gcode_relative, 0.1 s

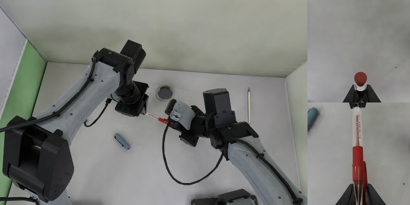R 254 -91 90, 32 63 -71, 89 -46 0, 12. L 301 2 100, -16 -29 -94, 89 -45 -1, 8. Camera 63 -19 765, 37 -2 -93, -7 -100 0

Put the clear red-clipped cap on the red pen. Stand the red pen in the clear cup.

T1 G91 G1 X-2.5 Y-2.2 Z1.1 A0.4 B0.0 C0.4 S33.5
T2 G91 G1 X2.2 Y0.7 Z0.1 A-0.4 B0.0 C0.2 S0.0
